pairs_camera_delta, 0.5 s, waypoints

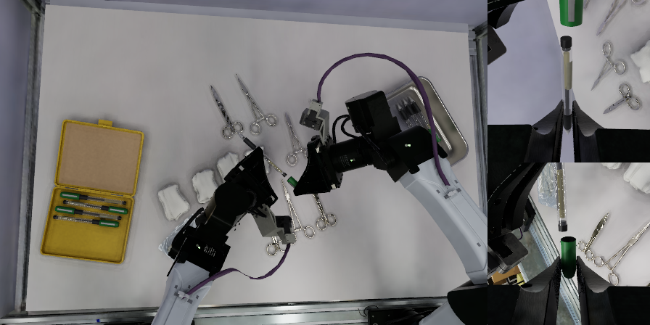R 115 49 724, -85 27 46, 35 -37 86, 15. L 31 -13 716, 61 -54 58, -39 43 82, 7. Camera 850, 13 -10 -99

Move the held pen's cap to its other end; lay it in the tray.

R: grip=-15 | L: position x=+9 y=+6 z=+5 rotation rx=-0.6 ry=+0.3 rz=+1.4 grip=-7
